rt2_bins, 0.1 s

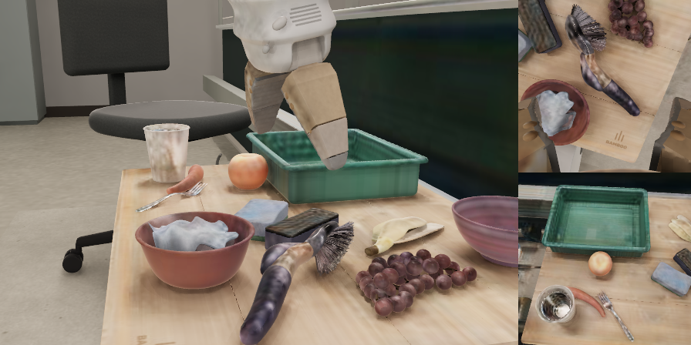R 472 -255 176, 17 11 -98, 19 -98 -8, 148. Camera 272 -769 288, 29 92 -25, 95 -30 0

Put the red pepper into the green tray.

0 136 170 117 127 131 151 0
